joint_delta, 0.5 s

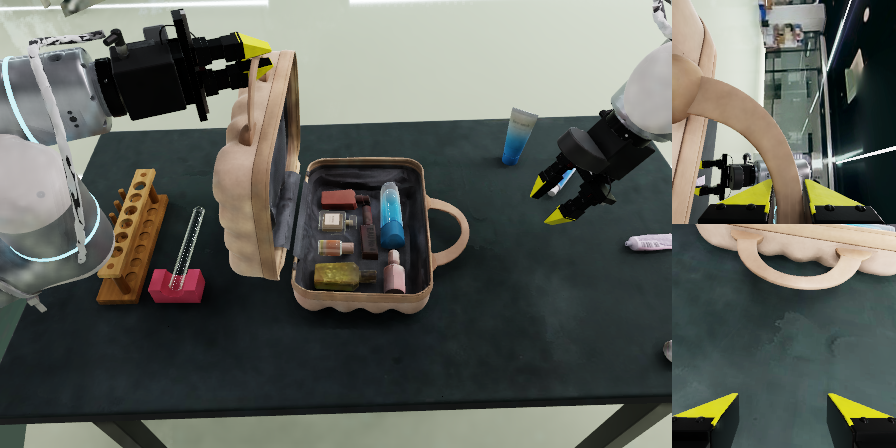R joints 33 -32 -34 102 -2 36 -93, 654 -319 87, -5 49 -87, 99 15 3, 51. L joints 58 -50 -71 122 13 75 -12, 649 123 376, 35 -94 -2, -2 -3 100, 14. Camera 99 20 699, 65 2 -76, 0 -100 -3

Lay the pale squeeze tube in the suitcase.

R404564422415497392338499 L500500500500500500500486
